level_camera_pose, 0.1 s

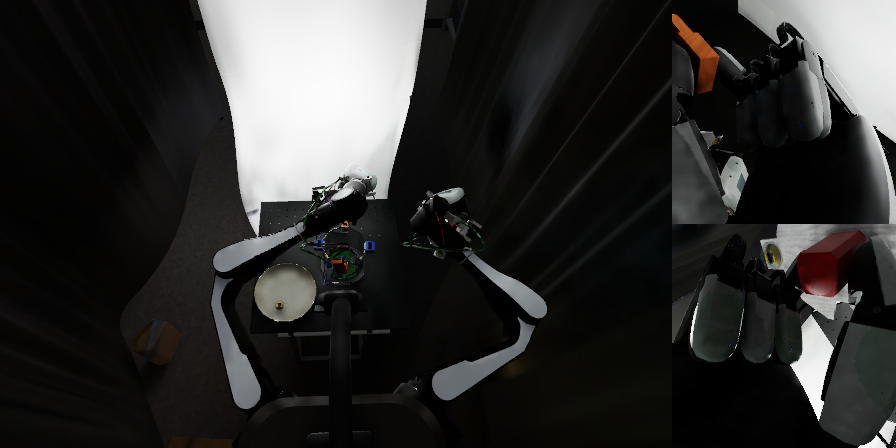R 349 943 592, 4 100 -4, -44 -2 -90, 26, tips 39 97 69, 43 48 76, 23 76 1, 39 72 -12, 53 71 -25. L 61 898 646, 25 96 -10, 31 2 95, 12, tips 33 -92 74, 36 -57 80, 15 -76 10, 30 -76 -4, 44 -76 -15. Camera 1157, 1 84 54, 100 -1 0
R587736398504600496456498410026t500500500i500500500m500500500r500500500l500500500 L515725412525596490531502595012t500500500i500500500m500500500r500500500l500500500

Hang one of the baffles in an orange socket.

R587736398504600496456498410000t501500500 L512724412524596483555501583000
